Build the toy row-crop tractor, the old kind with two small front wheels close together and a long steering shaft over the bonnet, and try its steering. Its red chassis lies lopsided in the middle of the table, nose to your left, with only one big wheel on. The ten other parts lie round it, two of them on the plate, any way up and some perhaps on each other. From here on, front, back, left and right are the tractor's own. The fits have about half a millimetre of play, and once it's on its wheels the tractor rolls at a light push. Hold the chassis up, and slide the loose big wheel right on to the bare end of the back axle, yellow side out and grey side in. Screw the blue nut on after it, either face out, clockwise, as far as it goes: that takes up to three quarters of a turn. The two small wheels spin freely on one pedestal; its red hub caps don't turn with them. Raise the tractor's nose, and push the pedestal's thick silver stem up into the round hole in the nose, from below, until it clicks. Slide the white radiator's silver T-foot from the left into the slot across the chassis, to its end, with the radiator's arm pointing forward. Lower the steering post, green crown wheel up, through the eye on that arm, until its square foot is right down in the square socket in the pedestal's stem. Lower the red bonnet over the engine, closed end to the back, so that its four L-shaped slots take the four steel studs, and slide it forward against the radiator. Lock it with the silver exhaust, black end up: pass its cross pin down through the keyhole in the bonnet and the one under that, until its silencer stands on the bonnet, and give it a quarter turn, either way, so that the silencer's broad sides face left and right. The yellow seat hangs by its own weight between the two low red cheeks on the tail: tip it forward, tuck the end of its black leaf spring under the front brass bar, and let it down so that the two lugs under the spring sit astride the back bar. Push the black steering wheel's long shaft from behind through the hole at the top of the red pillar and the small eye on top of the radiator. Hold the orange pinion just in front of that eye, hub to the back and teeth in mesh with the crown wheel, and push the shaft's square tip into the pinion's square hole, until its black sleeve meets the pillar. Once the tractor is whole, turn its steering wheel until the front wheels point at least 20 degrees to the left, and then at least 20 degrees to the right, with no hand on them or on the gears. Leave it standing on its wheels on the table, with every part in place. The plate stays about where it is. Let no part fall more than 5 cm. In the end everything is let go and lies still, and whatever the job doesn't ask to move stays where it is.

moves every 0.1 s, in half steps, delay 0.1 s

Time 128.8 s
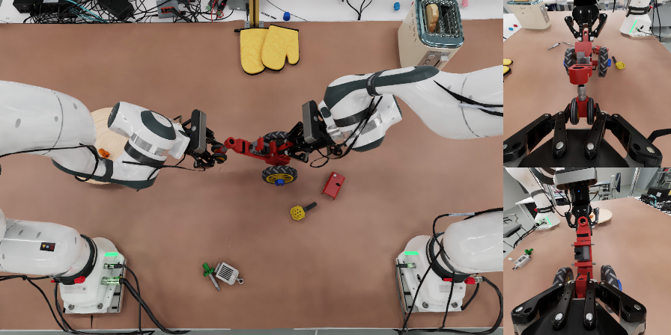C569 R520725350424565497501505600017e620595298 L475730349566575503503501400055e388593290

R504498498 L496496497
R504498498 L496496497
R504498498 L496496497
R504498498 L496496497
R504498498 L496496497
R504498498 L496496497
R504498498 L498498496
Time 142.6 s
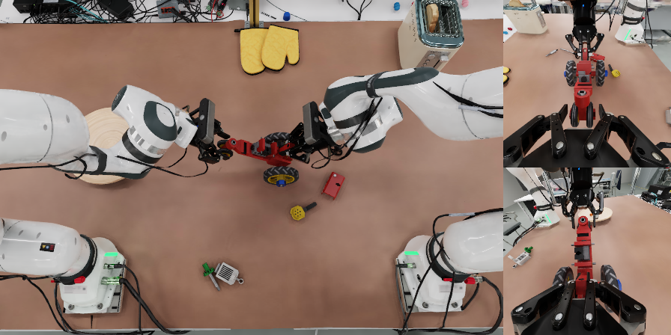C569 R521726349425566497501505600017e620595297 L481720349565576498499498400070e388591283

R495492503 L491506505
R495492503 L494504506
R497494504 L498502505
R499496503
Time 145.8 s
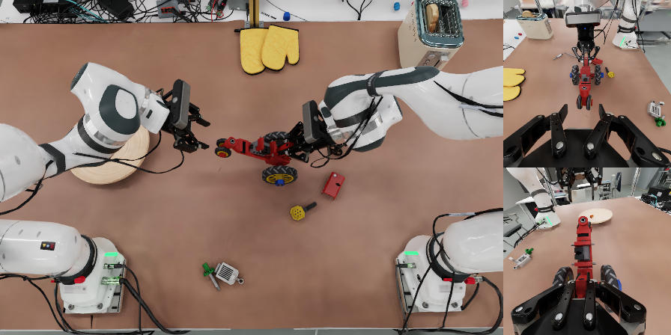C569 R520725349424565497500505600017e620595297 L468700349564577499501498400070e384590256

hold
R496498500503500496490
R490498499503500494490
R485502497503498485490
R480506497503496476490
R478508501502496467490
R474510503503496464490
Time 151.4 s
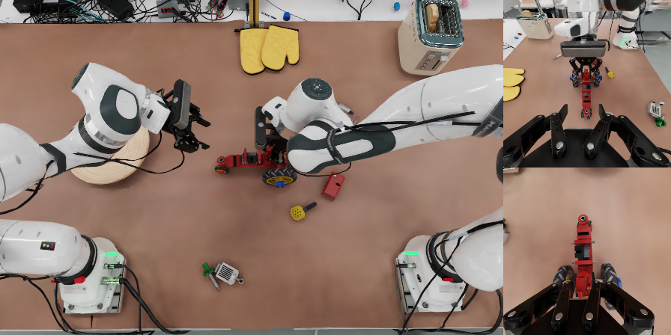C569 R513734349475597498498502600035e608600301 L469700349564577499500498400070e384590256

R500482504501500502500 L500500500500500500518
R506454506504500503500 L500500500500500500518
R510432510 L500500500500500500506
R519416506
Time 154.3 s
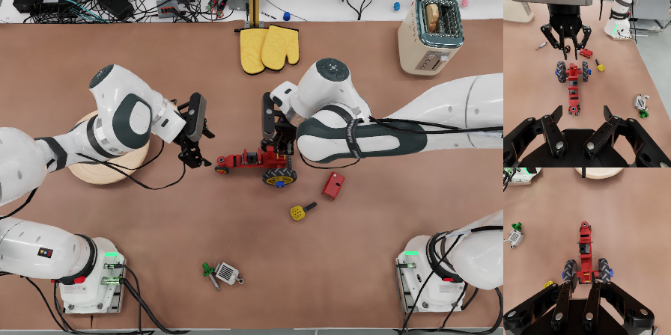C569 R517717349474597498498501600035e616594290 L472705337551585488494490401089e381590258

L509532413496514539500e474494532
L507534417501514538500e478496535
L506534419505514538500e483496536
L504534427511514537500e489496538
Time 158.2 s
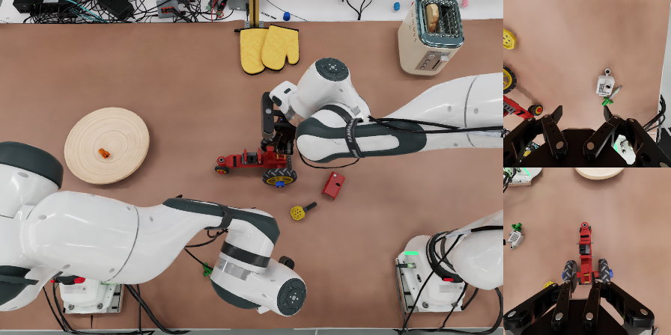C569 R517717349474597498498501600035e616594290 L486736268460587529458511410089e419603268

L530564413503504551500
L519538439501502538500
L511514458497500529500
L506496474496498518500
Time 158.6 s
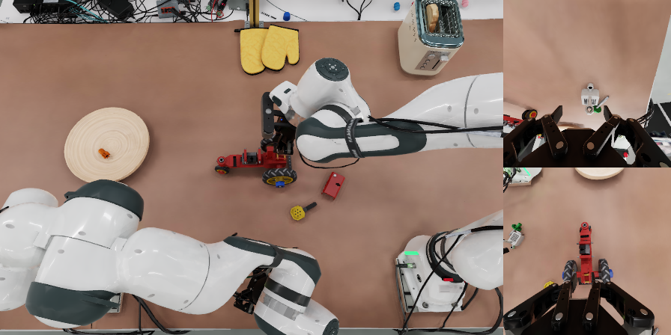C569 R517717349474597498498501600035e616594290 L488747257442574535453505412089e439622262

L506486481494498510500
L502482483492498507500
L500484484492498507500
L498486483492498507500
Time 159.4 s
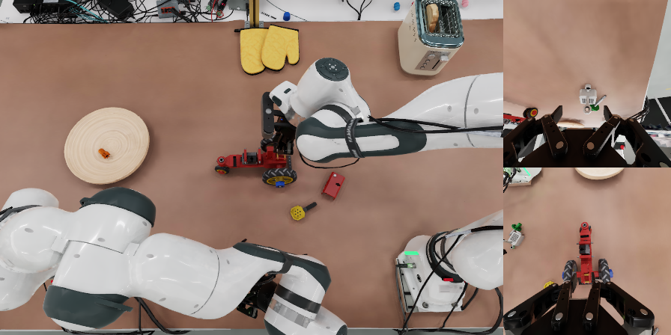C569 R517717349474597498498501600035e616594290 L489746255438570535453503412089e442626261

L499502498495498503500
hold
hold
hold
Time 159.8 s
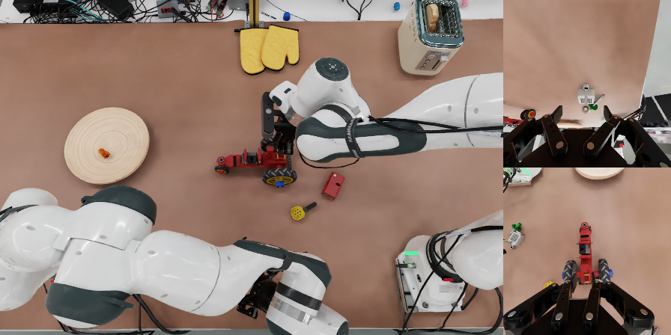C569 R517717350474597498498501600035e616594290 L489746254437570533454500411089e442626262

hold
hold
hold
hold
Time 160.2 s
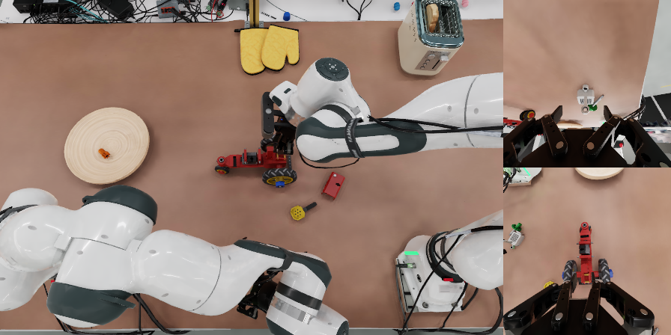C569 R517717350474597498498501600035e616594290 L489746254437570533454500411089e442627262

hold
L494502501
L489506501
L478518505499500503500
L465530508
L455542513
L451552520
L457552521
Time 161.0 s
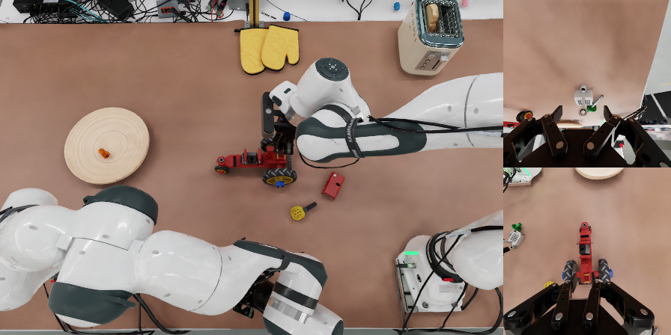C569 R517717350474597498498501600035e616594290 L485749254435569533453498411089e442627262

L464548522499498494500
L475536521501498493500
L480526518501498493500
L488518516502498492500
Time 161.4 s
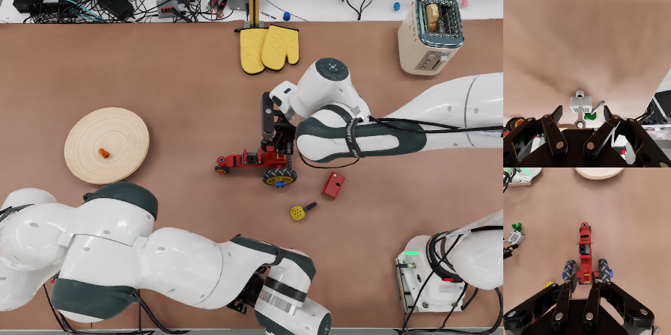C569 R517717350474597498498501600035e616594290 L480756256435569531454497411089e443627264

L492512514502500492500
L495508512503500494500
L495504512503500494500
L495504512503500494500
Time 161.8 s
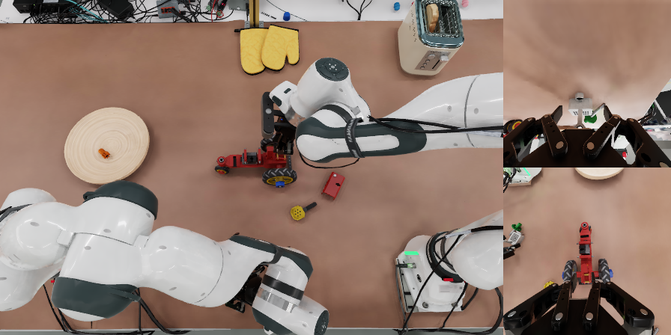C569 R517717350474597498498501600035e616594290 L480757256435569531454496411089e443627264

L495504512503500494500
L495504512503500494500
L495500512503500494500
L497496511504500495500
L498492508
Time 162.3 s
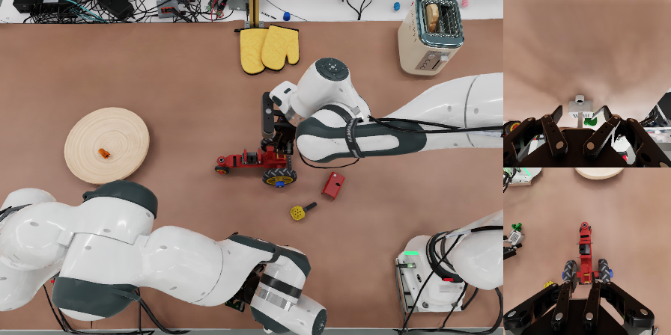C569 R517717350474597498498501600035e616594290 L479759257436570530455497411089e442627264

L501490506
L502492504
L501496502
hold
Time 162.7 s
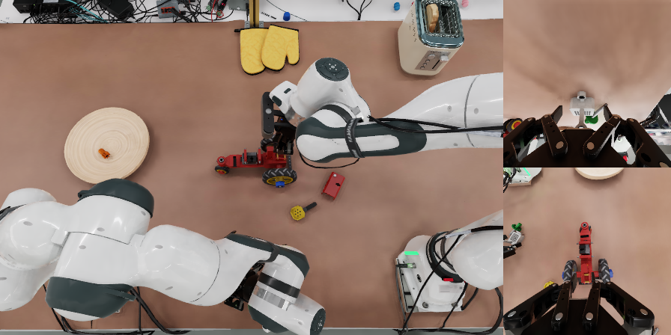C569 R517717350474597498498501600035e616594290 L479757258437571531455499411089e441625264

L502504499
L502504499
L502504499
L502504499
L502504499
L502504499
L502504499
L502504499
L502504499
L502504499
L502504499
L502504499
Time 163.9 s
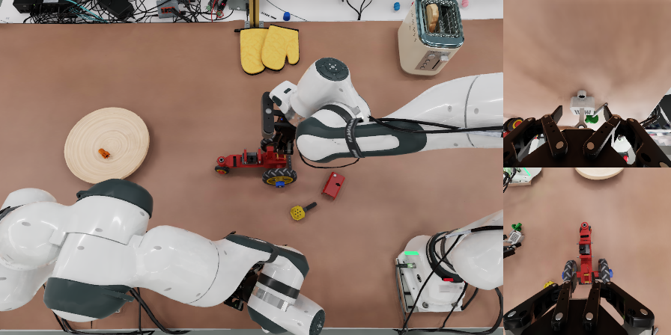C569 R517716350474597498498501600035e616594290 L479757258437571532454499411089e441625264

L502504499
L502504499
L504502498
L504500498
L504500500
hold
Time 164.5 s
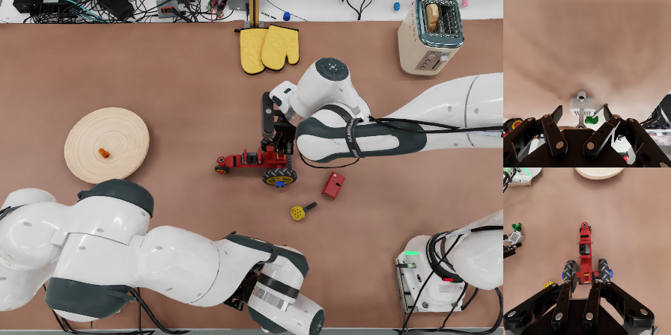C569 R517716350474597498498501600035e616594290 L479758258437571532454499411089e441625264

hold
hold
hold
hold
L498498501500500500460
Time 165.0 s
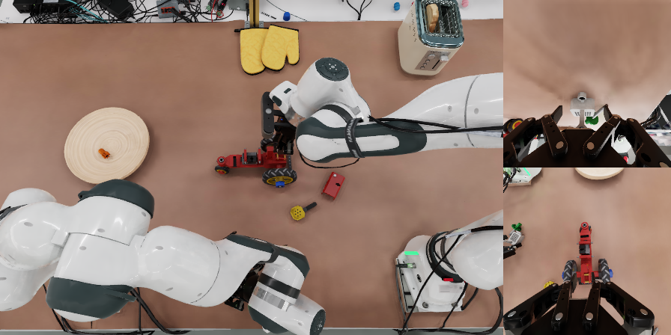C569 R517716350474597498498501600035e616594290 L479758258437571532454499411089e441626264

L500498500500500500460
L500498500500500500460
L500498500500500500460
L498498501500500500460
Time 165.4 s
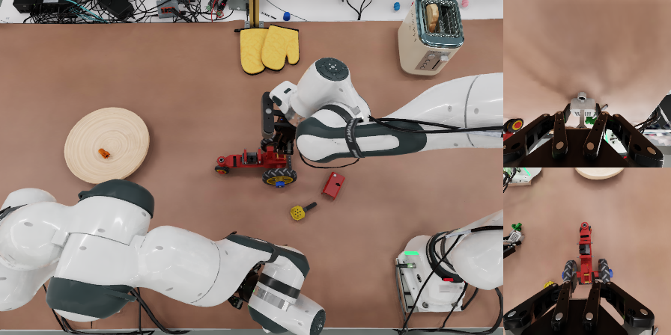C569 R517716350474597498498501600035e616594290 L479758258437571532454499411053e442626264

L497498499500500500460
L497498499500500500460
L497498499500500500460
hold
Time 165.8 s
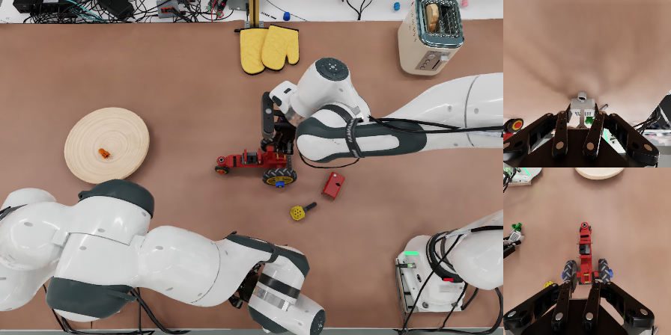C569 R517716350474597498498501600035e616594290 L479758258437571532454499411049e441625264

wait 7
R491486509499498503500 L500492500
R482472517497494504500 L502484499
R461456528493480508464 L499460510500500496490
R445446537488466511464 L495438521501498493490
R426462540479446516466 L490416549501494481490
R411486542470434521482 L482402576500492470490
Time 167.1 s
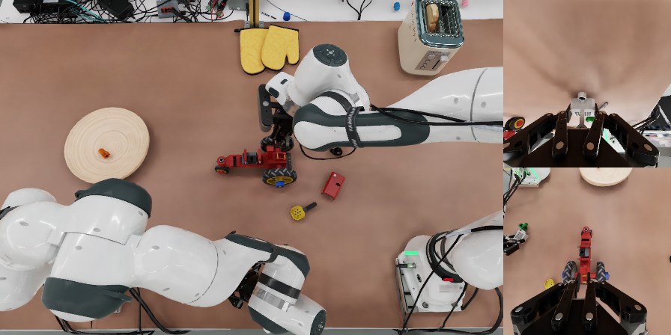C569 R514709352474596494487503599010e616594292 L480755258438572532455501411049e439623265

R396526543465424528500 L481412606497488454490
R384558545462420535500 L477426624497486440490
R380582543461424542500 L470442633495484432490
R381590540460428544500 L464452629493484429490
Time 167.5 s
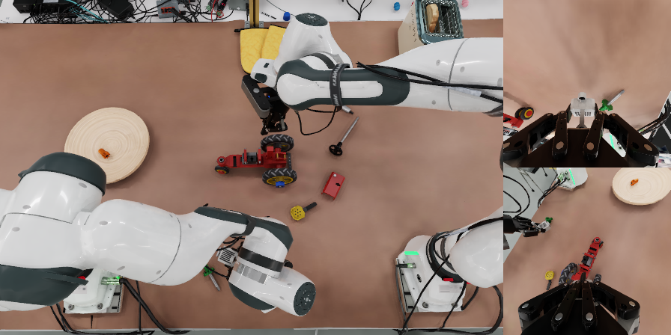C569 R506709356474592472451512586000e610602305 L482745272454584528461509408049e425608269

R388592536464438547500 L464462622492484427490
R396586534469446547500 L468466617492484427490
R408584532472454545500 L479468607490484428490
R421582530475460541500 L491468601489486431490
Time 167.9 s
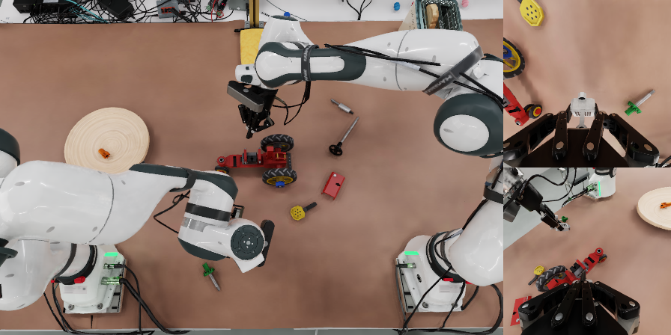C569 R495723360473582450423513563000e600621325 L480741291486597521474517405049e404595274

R433584527479466537500 L499470582489488438490
R441590525482472535500 L508470569490492444490
R449586514487478530500 L513472552491496455490
R455582504488482525500 L516472546492500461490
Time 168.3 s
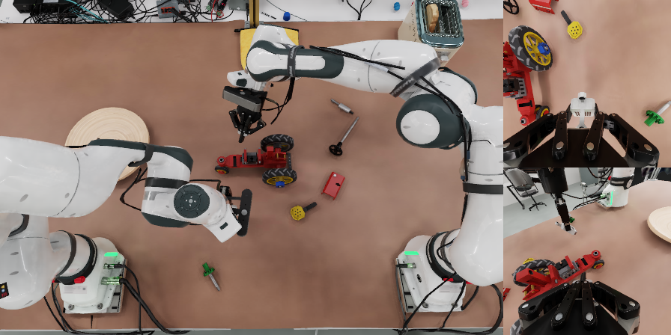C569 R489735361473573437412508547000e594640334 L481739304516598514487517402049e394592277

R463562495491486521500 L518470541493500467490
R467546490492490518500 L518470541495498471490
R472528495495494516500 L514472538498498476490
R477516499496498514500 L513476532504496482490
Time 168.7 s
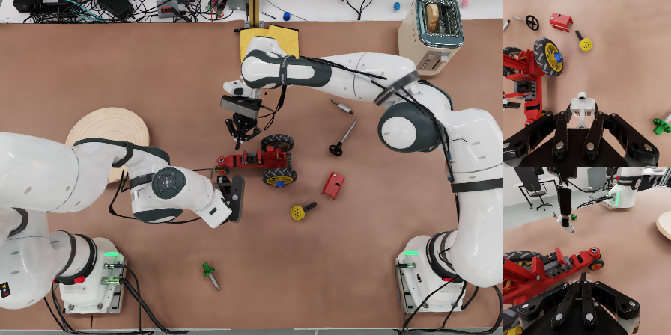C569 R486744359474570433408504540000e591652336 L483736310532594511491514401049e393592278

R481510503498500513500 L512480518503498489490
R483508507498500513500 L510484510499502489490
R486510508497500511500 L509486513499502489490
R486510508497500511500 L510486518498502488490e518504483
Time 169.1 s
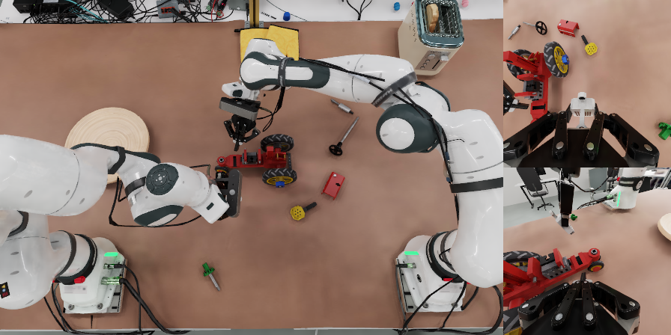C569 R485744359474569433408503539000e590653336 L484735312536593512494515401049e393592278

R486510508497500511500 L506488524497502486490e525506487
R488510507497502511500 L505490527496502484490e526506490
R489510506498502508500 L511490524495504482490e527508499
R494506506 L515492519494504481490e526508506
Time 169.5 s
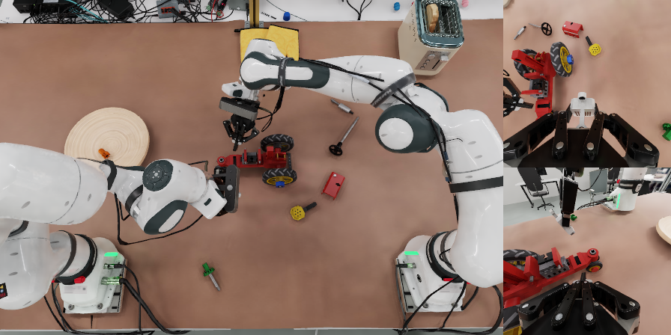C569 R484745359472568432408501539000e590654337 L483734315538592513495516401049e394592276

R496502505 L517496514492504481490e526508513
L518502513490502482490e526510518
R497498499 L517504523491500480490
L519504535492498481490
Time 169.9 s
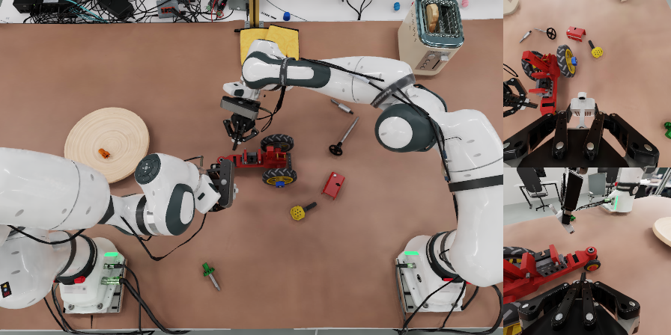C569 R483746360470567432408499540000e591656337 L482732317543590511496514401049e394592275

L514506559491494475490
L505508577489488472490
L506510590485490465490
L512510596485490460490
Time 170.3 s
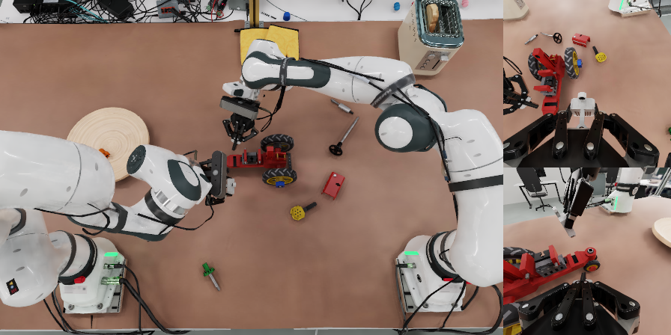C569 R483745360470567432408499539000e591656337 L482733323553585507500509400049e395592279

L521506584488494461490
L527502570491496466490
L529500548495500478490
L525498534500500487490
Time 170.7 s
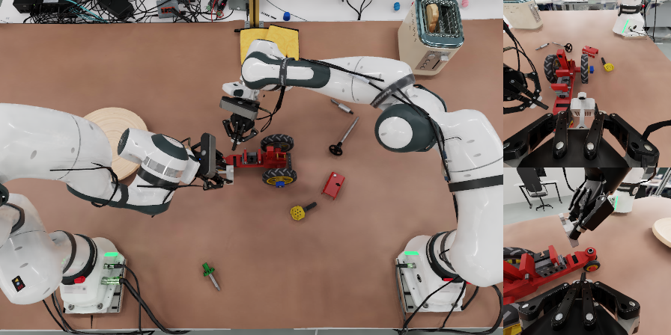C569 R483745360470567432408499539000e591656337 L482734333567574502503500400049e394593284

L522498524502500492490
L518498520
L512500518
L512500518
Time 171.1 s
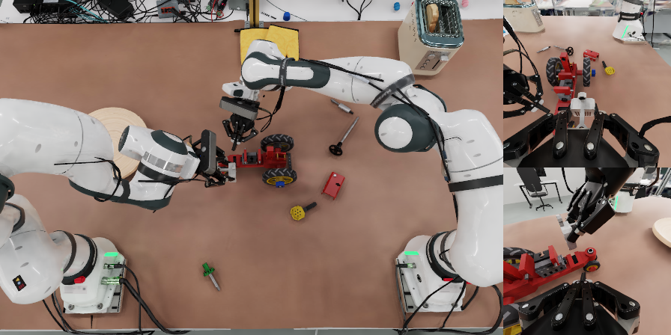C569 R483746360470567432408499539000e590656337 L484733334569572502503499400049e395593285

L511502519
L511502519
R502496499 L510502518
R502496499 L506502515
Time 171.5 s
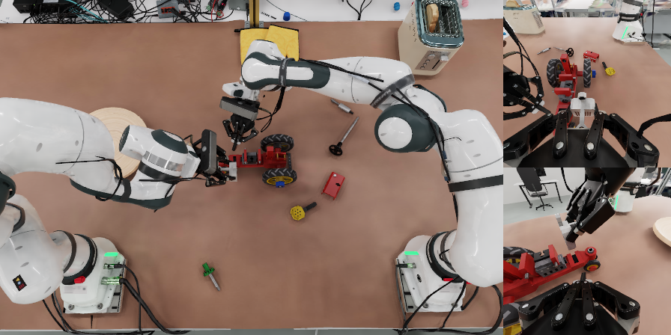C569 R483746360470567432408499539000e590656337 L485733335570571502503500400049e395594286

R502496499 L503502510
hold
hold
L500498496
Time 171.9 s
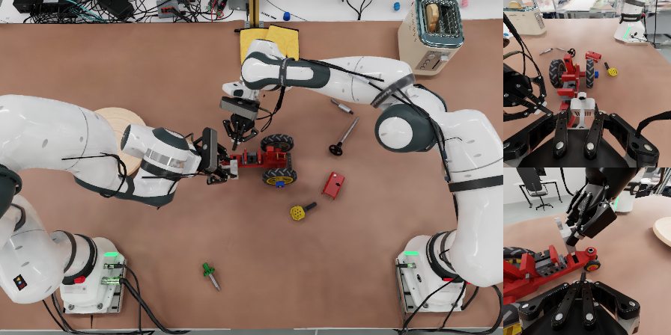C569 R483745360470567432408499539000e590656337 L485734337570571503503500400049e396594287

L500498496
L500498496
L498498496
L498498496
L498498496
L498498496
L498498496
L498498496
L498498496
L498498496
L498498496
L498498496
R501500490 L498498501
R504500482497500499500 L498498505
R504498477 L500498509
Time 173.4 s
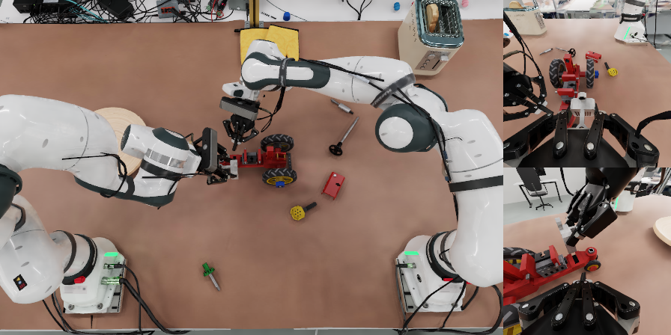C569 R483746359471568432408499539000e591655337 L485734337570571503504500400049e396594287

R504496477 L500498512
R499492482 L500498512
R499492485 L500498512
R499490489 L500498512
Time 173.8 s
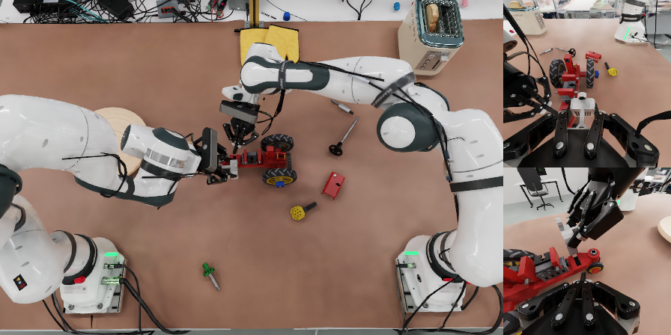C569 R483746357472568432408500539000e591654337 L485734337570571503504500400049e396594287

R498492492 L500498512
R499492494 L501498511
R497492495 L502498508
R498492496 L503498505
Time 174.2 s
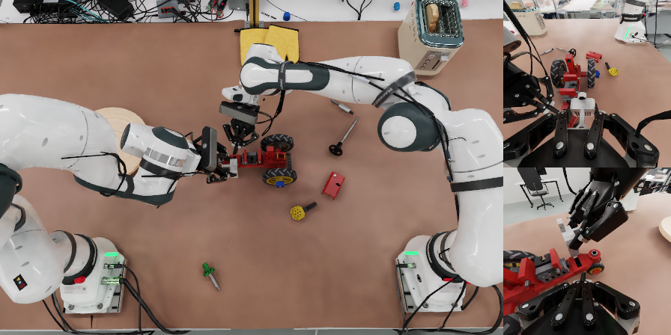C569 R484746356472568432408500539000e591653337 L485734338571571503503501400049e396594287

R498492496
R498492496
R498496496
R498498496
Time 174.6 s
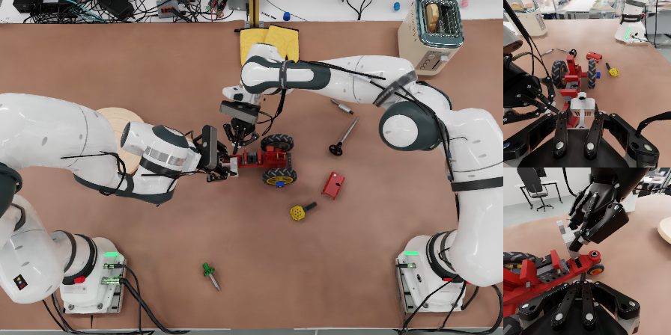C569 R484746356471567432408500539000e591652337 L485733339571571503503501400049e396594287

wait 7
L499502498
hold
hold
hold
hold
hold
hold
L500502500
L499502503
L498502505
L499502507
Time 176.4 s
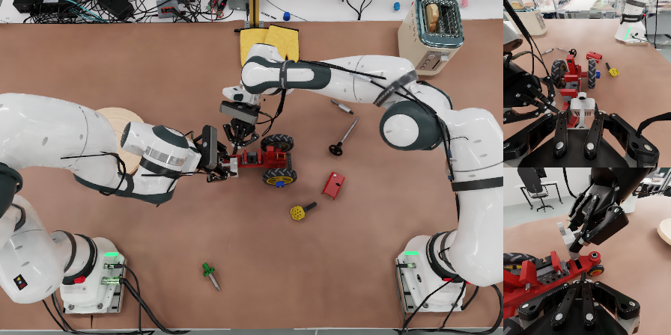C569 R483745355471567432408500539000e591652337 L485733339570571503503500400049e396594288

L501500511
L500500513
L500500513
L501500515
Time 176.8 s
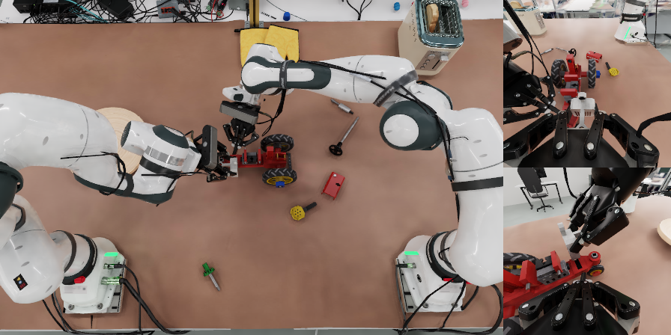C569 R483745355471567432408500539000e591652337 L485734339570571502503500400049e396594288

L500500513
L500500513
L500500513
L501500511
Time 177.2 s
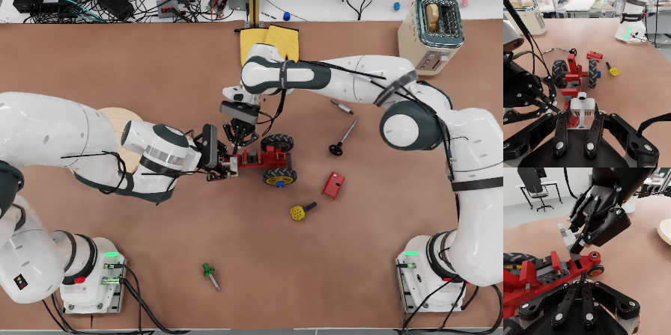C569 R483745355471567432408500539000e591652337 L485734340570571502503500400049e397594288

L501500511
L501500511
L500500509
L500500509
L499500507
L500500504
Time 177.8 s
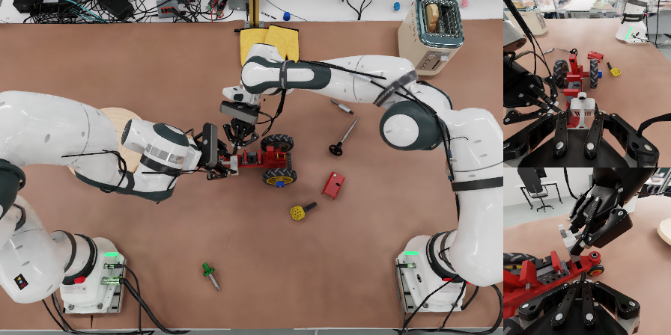C569 R483745355471567432408500539000e591652337 L485734341570571503503500400049e397595288

hold
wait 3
L499500503
L499500507
L500500512
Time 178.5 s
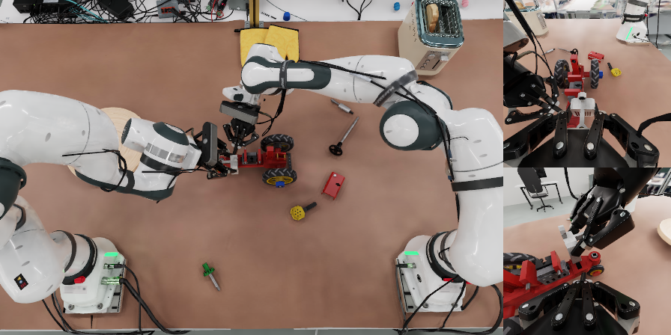C569 R483745355471567432408500539000e591652337 L485734341570571503503500400049e397595289

L499500514
L499500514
L499500514
L500500513
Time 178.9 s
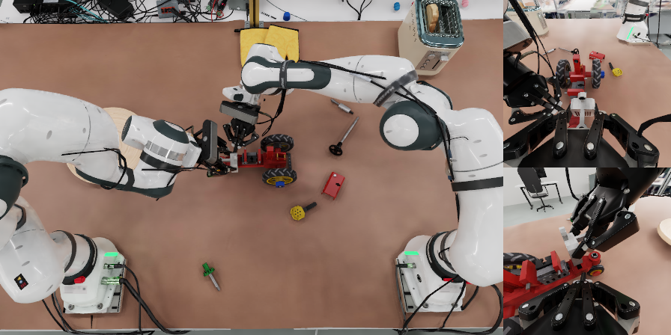C569 R483745355471567432408500539000e591652337 L485734343570571503503500400049e397595289

L500500513
L500500509
L500500504
hold
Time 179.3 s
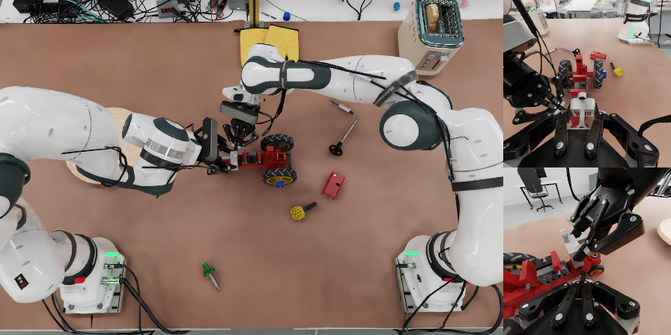C569 R483745355471567432408500539000e591652337 L485734345570571503503500400049e397595290

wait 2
L498500505
L499500510
L499500514
L500500516
L500500516
